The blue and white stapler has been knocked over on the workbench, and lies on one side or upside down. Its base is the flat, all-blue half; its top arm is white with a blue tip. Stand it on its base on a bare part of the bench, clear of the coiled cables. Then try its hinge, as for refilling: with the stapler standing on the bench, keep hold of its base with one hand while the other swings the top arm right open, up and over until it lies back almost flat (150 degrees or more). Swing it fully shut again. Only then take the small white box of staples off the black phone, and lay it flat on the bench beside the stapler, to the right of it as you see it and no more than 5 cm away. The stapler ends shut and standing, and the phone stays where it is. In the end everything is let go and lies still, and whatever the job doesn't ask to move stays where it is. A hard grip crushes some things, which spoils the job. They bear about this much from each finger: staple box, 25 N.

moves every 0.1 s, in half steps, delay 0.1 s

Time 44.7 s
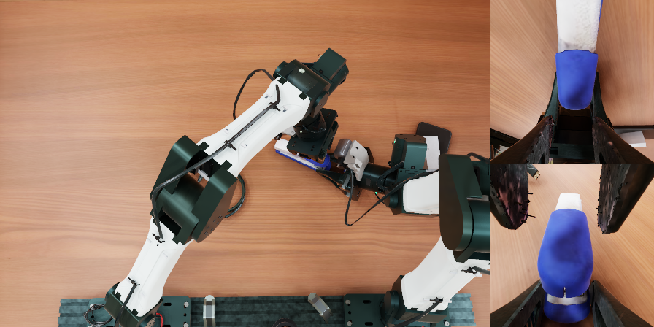C571 R541719323422543546550498587034 L539705325536591480546501589018

L500514497499500502491
L500522497
L500528497
L500530494
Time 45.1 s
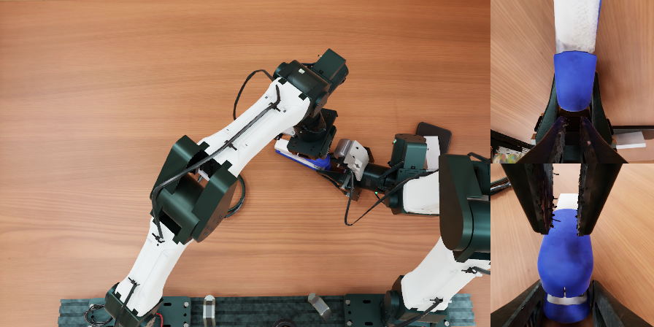C571 R541719323422543546550498587034 L539706325537591480546501589009

R498504499 L500530494
L501532493
R498504499 L501528493
L499528492
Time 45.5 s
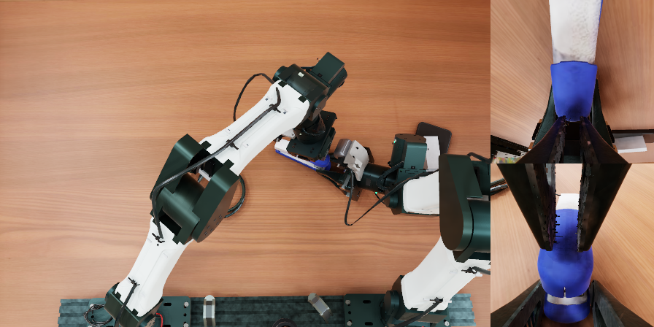C571 R541719323422543546550498587034 L539708325537591481546500589009

R498504499 L500530494
L500528494
L500524494
L498524493
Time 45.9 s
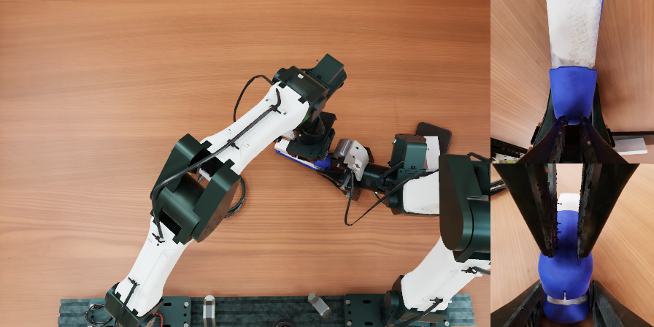C571 R541719323422543546550498587034 L539709325537591481546500589009

L498524493
R498504499 L498522493
L498518496
L498514496
